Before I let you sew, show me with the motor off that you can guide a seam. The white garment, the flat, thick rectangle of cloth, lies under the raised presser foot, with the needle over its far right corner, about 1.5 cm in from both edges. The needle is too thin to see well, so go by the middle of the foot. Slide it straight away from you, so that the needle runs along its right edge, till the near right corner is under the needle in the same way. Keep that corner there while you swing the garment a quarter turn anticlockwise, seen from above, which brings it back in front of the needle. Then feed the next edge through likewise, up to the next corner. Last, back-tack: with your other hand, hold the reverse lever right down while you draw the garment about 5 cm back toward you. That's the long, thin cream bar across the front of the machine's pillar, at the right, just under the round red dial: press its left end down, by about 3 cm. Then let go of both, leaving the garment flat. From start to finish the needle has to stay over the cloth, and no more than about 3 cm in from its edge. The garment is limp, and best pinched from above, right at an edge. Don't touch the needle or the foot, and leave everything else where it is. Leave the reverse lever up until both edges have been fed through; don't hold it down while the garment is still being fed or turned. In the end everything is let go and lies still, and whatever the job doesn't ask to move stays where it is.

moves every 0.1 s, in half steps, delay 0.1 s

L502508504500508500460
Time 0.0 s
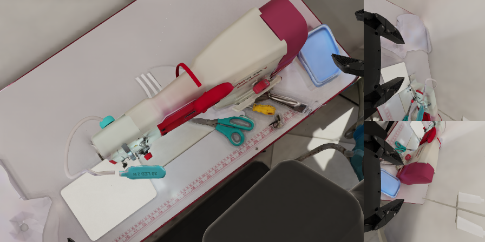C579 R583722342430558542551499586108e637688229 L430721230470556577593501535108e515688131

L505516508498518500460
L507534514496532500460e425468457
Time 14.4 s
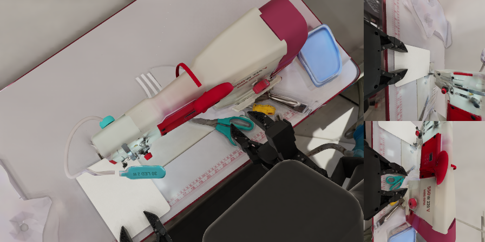C579 R535745297455565561581500559045e635682217 L470771239452554569582500557061e513685128

R493500516 L474504538502500502500
R493502518 L461504551504500504500e467544522
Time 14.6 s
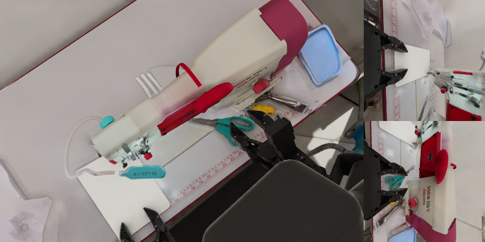C579 R535745299454565561580500560045e635683220 L468771243452553570582500557061e512688130

R491502521 L452504559e460552529
R489504523e505526540 L452504563504500504500
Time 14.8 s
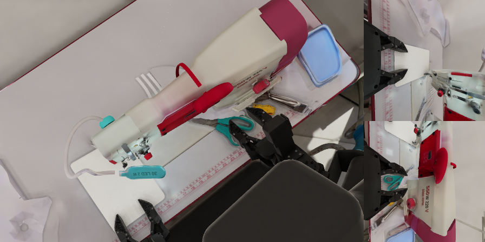C579 R534745301455565561580500560045e635686221 L464771249451551571582500557061e509692133

R489508523e507526546 L452504563504500504500
R492510525 L452504563504500504500
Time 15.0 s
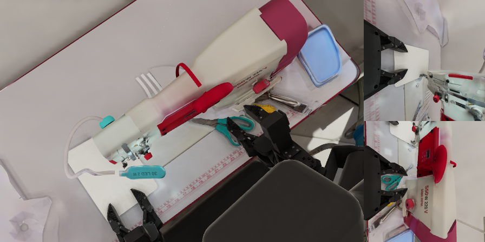C579 R533746303454565561580500559045e634688224 L459771255451549572582500557061e506697136

R493514518 L450504563504498504500
R493516516 L450504563504498504500e459544545
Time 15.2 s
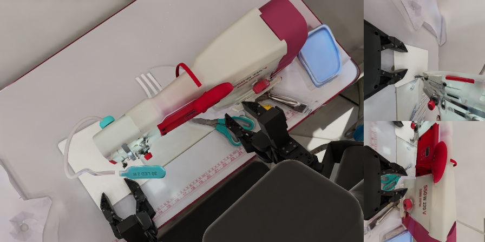C579 R532747305454564561580500560045e633690226 L454771262450547573582500557061e504702141

R495518512e506514534 L455506555e454538539
R497520510e510510535 L461506549502502504500
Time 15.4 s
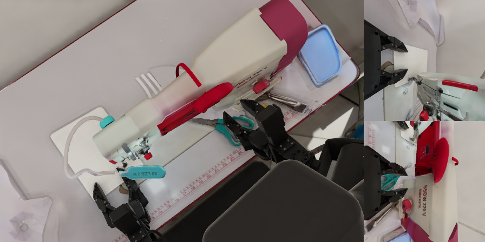C579 R531749306454565561581500559045e633692228 L450771268449545573582500557061e500706145

R497516508 L474506534
R498512502 L481506523
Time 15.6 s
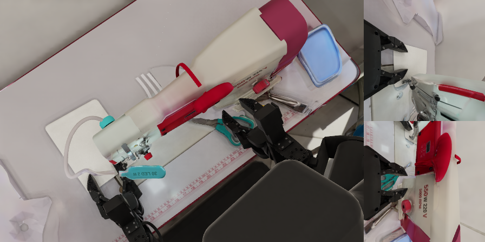C579 R531751307454564562580500560045e633693230 L447771272449544574582500557061e498708148

R500504500 L493506510
L498506502e486502503
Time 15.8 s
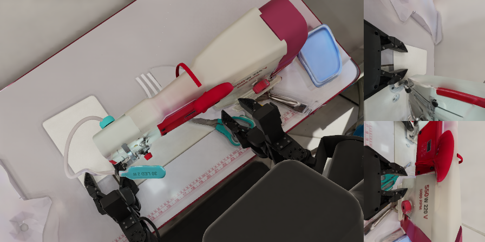C579 R531752307455564562580500559045e633693230 L446771273449544574582500557061e497709149

L500506498e488500499
L500504498
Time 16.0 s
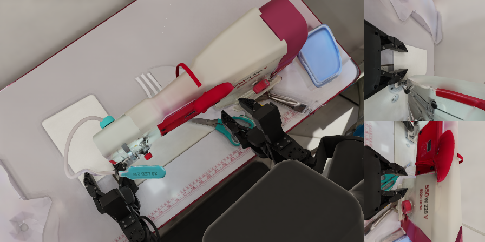C579 R531752307455564562580500559045e633693230 L446771273449544574582500557061e496709149

L500504498
L500504498
